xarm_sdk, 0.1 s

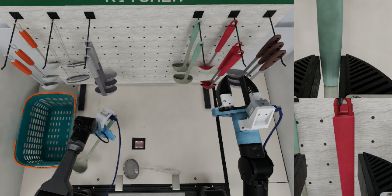R 374 -267 501, 100 5 0, 5 -100 -8, 46. L 301 195 87, 7 -9 -99, -55 -83 4, 17. Camera 148 4 1021, 32 -2 -95, -2 -100 1
right.set_servo_cartesian([374.0, -267.4, 500.5, -91.3, -85.6, -85.6])
right.set_gripper_position(405)
left.set_servo_cartesian([300.6, 195.2, 87.3, 177.6, -6.1, -33.1])
left.set_gripper_position(150)

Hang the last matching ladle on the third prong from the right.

right.set_servo_cartesian([360.6, -250.0, 506.8, -94.3, -79.4, -78.1])
right.set_gripper_position(415)
left.set_servo_cartesian([285.9, 159.8, 107.7, 171.6, -10.8, -30.7])
left.set_gripper_position(0)
